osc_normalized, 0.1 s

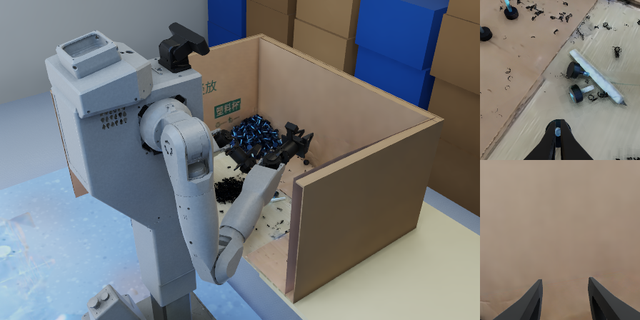R 599 -71 304, 96 20 17, 21 -98 -1, 39. L 493 87 64, 39 -65 -66, -85 -52 1, 5. Camera -571 -1246 1305, 49 67 -56, 81 -59 0

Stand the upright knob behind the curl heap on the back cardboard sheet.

[0.000, 0.000, 0.000, 0.000, 0.000, 0.000, 0.11, 0.073, 0.022, 0.007, 0.001, -0.001, 0.032, 1.00]
